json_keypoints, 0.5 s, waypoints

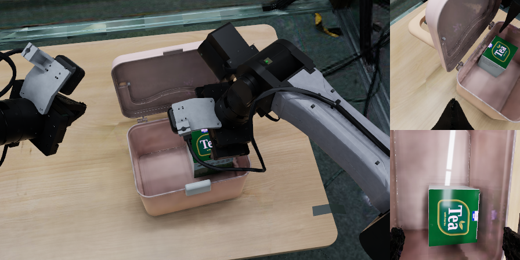R 407 -27 157, 16 31 -94, 97 11 20, 87. L 414 183 271, 48 -58 -65, -76 -65 1, 0. Camera 56 51 802, 49 -7 -87, -14 -99 0
{"right": {"points": [388.4, -64.2, 269.9, 355.1, -33.0, 146.8, 459.0, -20.9, 168.0]}, "left": {"points": [356.2, 253.0, 350.0, 406.7, 176.9, 271.5, 422.0, 189.9, 271.3]}}

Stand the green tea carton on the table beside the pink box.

{"right": {"points": [403.9, -55.1, 213.0, 368.6, -31.6, 88.8, 472.8, -20.4, 106.8]}, "left": {"points": [356.0, 252.9, 349.0, 406.2, 176.6, 270.5, 421.5, 189.6, 270.2]}}
